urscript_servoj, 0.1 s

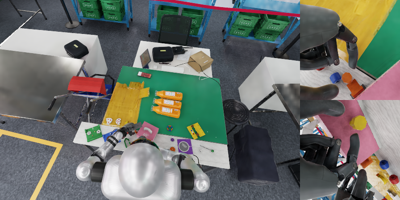R joints -33 1 81 -79 78 36 17, 304 38 48, 48 -12 -87, 30 95 4, 30, tips 17 102 120, 8 131 139, -4 97 79, -24 102 82, -45 98 76. L joints -20 13 -35 -82 -17 -15 29, 402 119 63, 0 -50 -86, -99 14 -8, 30, tips 1 -102 120, -5 -132 142, -11 -95 78, -31 -98 78, -52 -94 71. Camera -85 -23 1341, 54 2 -84, 8 -100 3
servoj([-0.5778, 0.0142, 1.4210, -1.3757, 1.3676, 0.6213, 0.2989]) # right
rq_move(182) # right
set_thumb([0.017, 0.102, 0.120]) # right
set_index([0.008, 0.131, 0.139]) # right
set_middle([-0.004, 0.097, 0.079]) # right
set_ring([-0.024, 0.102, 0.082]) # right
set_little([-0.045, 0.098, 0.076]) # right
servoj([-0.3515, 0.2268, -0.6089, -1.4232, -0.3002, -0.2679, 0.5126]) # left
rq_move(182) # left
set_thumb([0.001, -0.102, 0.120]) # left
set_index([-0.005, -0.132, 0.142]) # left
set_middle([-0.011, -0.095, 0.078]) # left
set_ring([-0.031, -0.098, 0.078]) # left
set_little([-0.052, -0.094, 0.071]) # left

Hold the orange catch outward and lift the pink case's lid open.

servoj([-0.5732, 0.0267, 1.4225, -1.3479, 1.3696, 0.6074, 0.3055]) # right
rq_move(172) # right
set_index([0.009, 0.131, 0.139]) # right
servoj([-0.3520, 0.2213, -0.6145, -1.4029, -0.3081, -0.2567, 0.4923]) # left
rq_move(183) # left
